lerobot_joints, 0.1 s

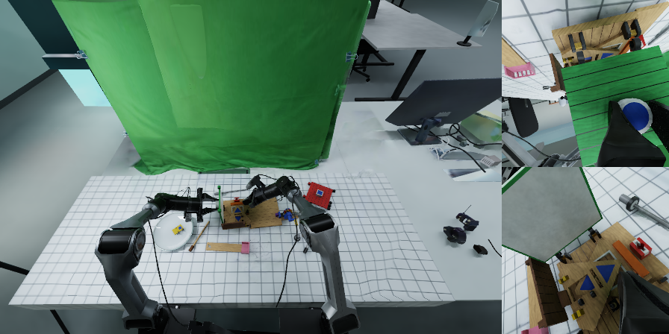R joints 17 133 -100 54 53 -72, 440 3 76, 2 77 -64, 86 -34 -38, 0. L joints 3 109 -64 -73 61 -40, 393 130 124, 25 -84 -48, 96 13 26, 34. Camera -58 -43 899, 65 2 -76, 2 -100 -1
{"right_j1.pos": 17.2, "right_j2.pos": 133.1, "right_j3.pos": -100.2, "right_j4.pos": 54.4, "right_j5.pos": 53.5, "right_j6.pos": -71.7, "right_grip.pos": 0, "left_j1.pos": 2.9, "left_j2.pos": 109.1, "left_j3.pos": -64.1, "left_j4.pos": -72.8, "left_j5.pos": 61.3, "left_j6.pos": -40.2, "left_grip.pos": 35}

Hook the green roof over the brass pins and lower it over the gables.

{"right_j1.pos": 17.2, "right_j2.pos": 133.1, "right_j3.pos": -100.2, "right_j4.pos": 54.4, "right_j5.pos": 53.5, "right_j6.pos": -71.7, "right_grip.pos": 0, "left_j1.pos": 2.9, "left_j2.pos": 109.4, "left_j3.pos": -63.9, "left_j4.pos": -73.1, "left_j5.pos": 60.8, "left_j6.pos": -39.7, "left_grip.pos": 0}
